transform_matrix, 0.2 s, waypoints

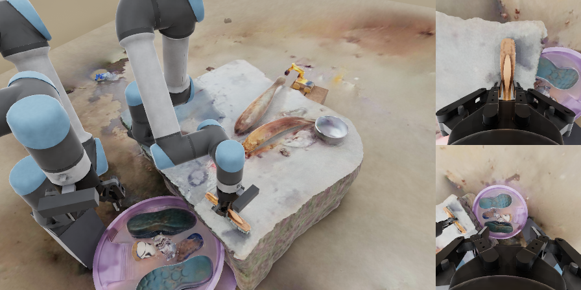R 322 -234 312, -2 0 -100, -68 -74 1, 85. L 503 60 45, 0 -1 -100, -21 -98 1, 22. Camera 727 -357 876, -36 57 -73, 85 53 0
right matrix: 0.735 -0.678 -0.021 0.322 -0.678 -0.735 -0.001 -0.234 -0.014 0.015 -1.000 0.312; gripper: 0.085
left matrix: 0.978 -0.209 0.003 0.503 -0.209 -0.978 -0.006 0.060 0.004 0.005 -1.000 0.045; gripper: 0.022

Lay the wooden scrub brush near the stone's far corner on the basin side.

right matrix: 0.735 -0.678 -0.021 0.322 -0.678 -0.735 -0.001 -0.234 -0.015 0.015 -1.000 0.311
left matrix: 0.978 -0.209 0.000 0.503 -0.209 -0.978 -0.001 0.060 0.000 0.001 -1.000 0.034; gripper: 0.050
